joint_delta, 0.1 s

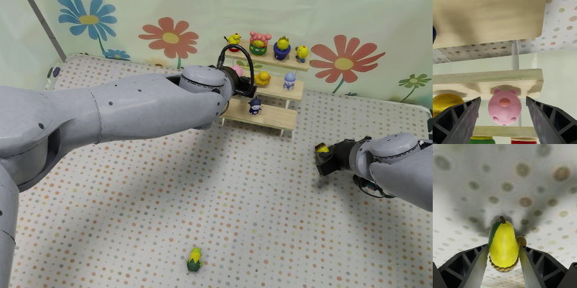R joints -1 -55 -58 -72 -78 -1 -9, 518 -194 18, 42 37 -83, -66 75 0, 26. L joints 15 -67 17 -68 71 -9 -31, 636 45 117, 72 -20 -66, 23 97 -3, 47. Camera 112 -3 819, 43 8 -90, 18 -98 0

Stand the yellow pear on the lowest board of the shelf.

R525518498474500491499484 L494515499472498500486501
